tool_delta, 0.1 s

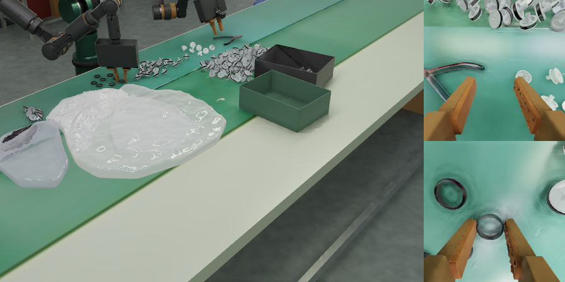R -327 811 1735, 2 99 11, 99 -1 -12, 23. L 26 750 2078, 29 95 -12, -60 8 -79, 32. Camera 826, 0 53 85, 100 0 0

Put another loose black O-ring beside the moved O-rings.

R500500500500500500515 L500500500500500500499
